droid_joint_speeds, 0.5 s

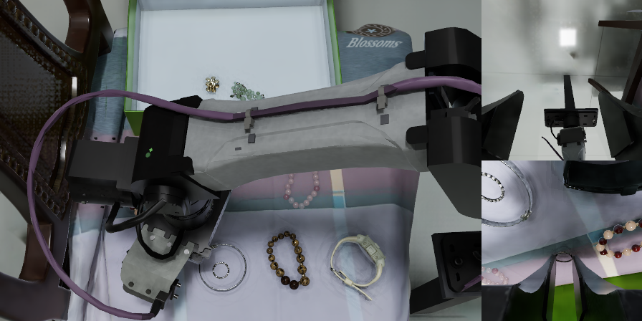R joints 82 125 94 -60 1 -73, 95 -8 19, 1 0 -100, 42 91 0, 18. L joints 10 86 110 -87 6 9, 277 440 300, 45 -2 -89, 0 -100 2, 87. Camera -115 -40 698, 36 -2 -93, -5 -100 0

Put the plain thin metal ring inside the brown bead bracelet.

[0.00, 0.00, -0.01, 0.01, 0.00, 0.00, 0.86, 0.00, 0.00, 0.00, 0.00, 0.00, 0.00, 0.00]
